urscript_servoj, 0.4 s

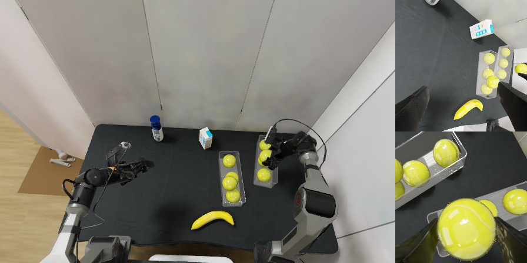R joints -12 102 -81 21 65 -82, 386 -314 162, 18 31 -93, 89 -46 2, 64. L joints 2 60 -45 -39 53 -3, 258 205 258, 49 -49 -72, 19 -74 64, 92. Camera -91 0 1060, 55 0 -83, 4 -100 2
servoj([-0.2101, 1.7867, -1.4072, 0.3711, 1.1390, -1.4364]) # right
rq_move(91) # right
servoj([0.0331, 1.0391, -0.7895, -0.6889, 0.9240, -0.0550]) # left
rq_move(21) # left

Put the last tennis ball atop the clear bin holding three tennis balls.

servoj([-0.2626, 1.8518, -1.4403, 0.3363, 1.1399, -1.4986]) # right
rq_move(130) # right
servoj([0.0272, 1.0163, -0.7830, -0.6363, 0.8891, -0.0484]) # left
rq_move(19) # left
